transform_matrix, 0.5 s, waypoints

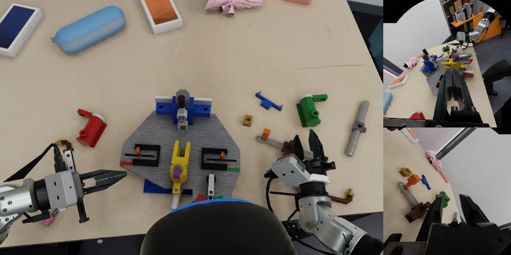R 301 -248 92, 99 -14 2, -9 -57 82, 32. L 230 124 175, 22 -96 -19, -91 -14 -38, 0. Camera 37 23 696, 46 -5 -89, -11 -99 0
right matrix: 0.102 -0.093 0.990 0.301 0.810 -0.570 -0.137 -0.248 0.578 0.816 0.017 0.092; gripper: 0.032
left matrix: -0.339 -0.914 0.222 0.230 -0.261 -0.135 -0.956 0.124 0.904 -0.382 -0.193 0.175; gripper: 0.000

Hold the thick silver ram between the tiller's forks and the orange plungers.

right matrix: 0.342 -0.295 0.892 0.303 0.339 -0.847 -0.410 -0.321 0.876 0.443 -0.190 0.068
left matrix: -0.338 -0.915 0.222 0.230 -0.262 -0.135 -0.956 0.124 0.904 -0.381 -0.194 0.176
